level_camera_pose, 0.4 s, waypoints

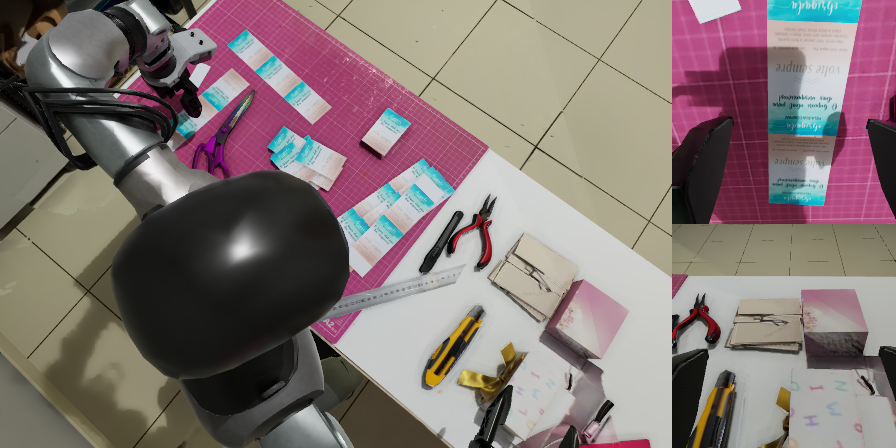R 249 580 -97, 52 28 81, 83 7 -55, 82. L -267 693 392, -1 100 -1, 72 0 -69, 65. Camera 748, 0 97 24, 100 0 0
R562645226552528581583507445082 L433673348499600499572500431065

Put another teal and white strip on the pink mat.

L434661348500600500571500430082
